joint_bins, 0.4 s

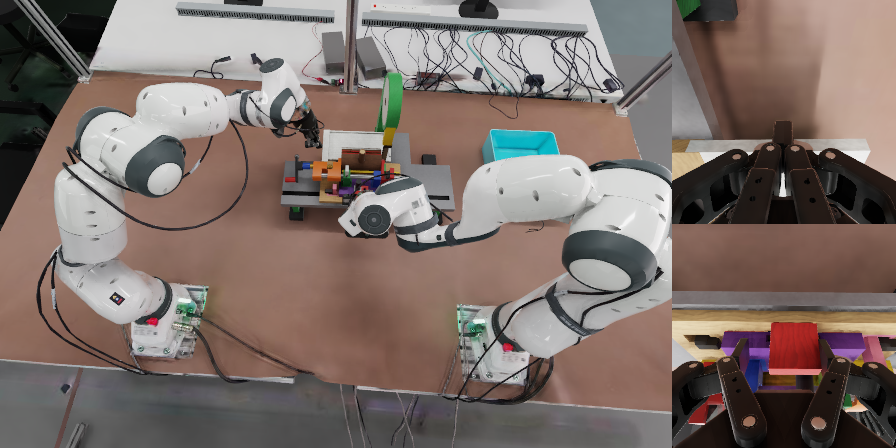R joints 39 6 19 -135 -67 144 -68, 359 -83 171, 61 2 -79, -4 100 -1, 64. L joints -31 32 -3 -98 -22 139 -109, 571 81 142, 1 -32 -95, 100 2 0, 1. Camera -163 -22 1113, 41 2 -91, 7 -100 1

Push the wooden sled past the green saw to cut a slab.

125 120 125 118 125 134 128 186 123 134 129 139 129 125 122 1
